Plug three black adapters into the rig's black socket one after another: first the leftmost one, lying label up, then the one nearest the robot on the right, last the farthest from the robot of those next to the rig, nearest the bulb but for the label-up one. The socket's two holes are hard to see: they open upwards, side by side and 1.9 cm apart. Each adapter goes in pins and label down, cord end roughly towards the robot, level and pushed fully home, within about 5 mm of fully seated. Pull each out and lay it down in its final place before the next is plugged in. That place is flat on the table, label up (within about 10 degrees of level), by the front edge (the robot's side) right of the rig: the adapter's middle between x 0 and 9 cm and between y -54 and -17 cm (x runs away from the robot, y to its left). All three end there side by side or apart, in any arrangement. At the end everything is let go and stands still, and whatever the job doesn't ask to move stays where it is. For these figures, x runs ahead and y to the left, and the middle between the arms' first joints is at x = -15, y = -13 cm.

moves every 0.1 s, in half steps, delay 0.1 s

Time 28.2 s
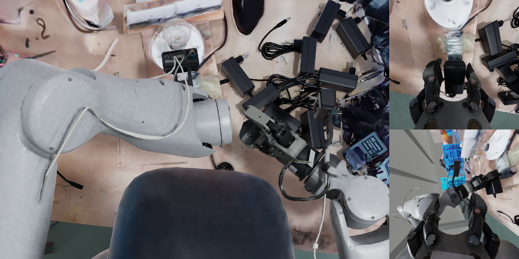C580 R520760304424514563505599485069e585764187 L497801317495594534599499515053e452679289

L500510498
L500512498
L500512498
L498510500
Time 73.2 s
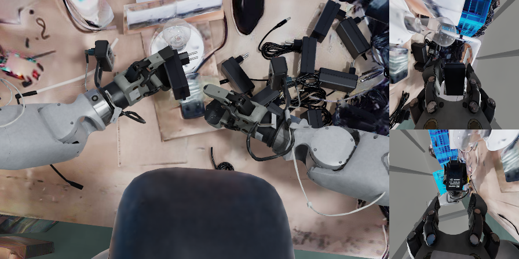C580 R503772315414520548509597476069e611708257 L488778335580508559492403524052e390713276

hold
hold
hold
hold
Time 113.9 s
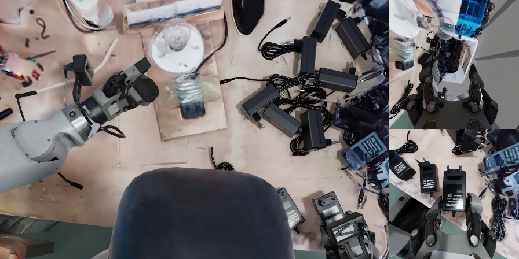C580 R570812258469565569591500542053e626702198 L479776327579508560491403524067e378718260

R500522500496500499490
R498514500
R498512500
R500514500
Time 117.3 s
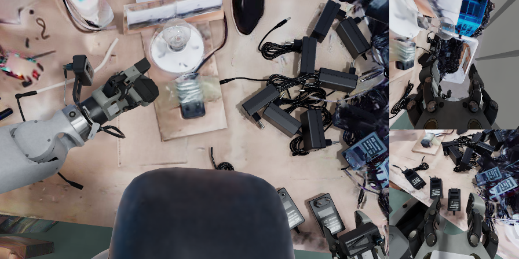C580 R570796259464550579591500542062e624694191 L479777327579508560491403524067e377719259

hold
hold
hold
hold
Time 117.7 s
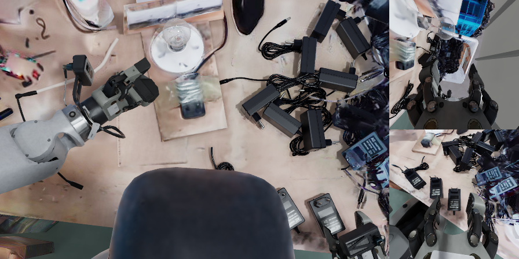C580 R570796259464550578591500542062e624694190 L479777327579508560491403524067e377719259

hold
hold
hold
hold
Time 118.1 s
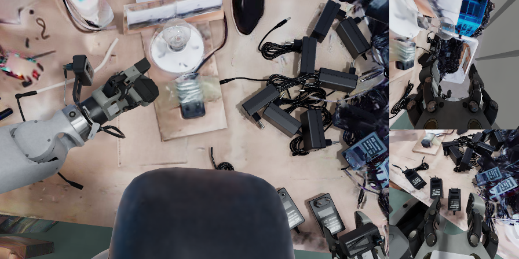C580 R570796259464550578591500542062e624694190 L479777327579508560491403524067e377719259

hold
hold
hold
hold
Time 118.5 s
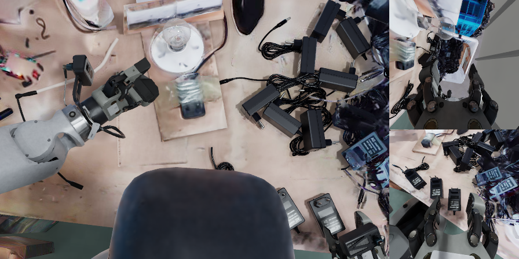C580 R570796259464550578591500542062e624694190 L479777327579508560491403524067e377719259

done
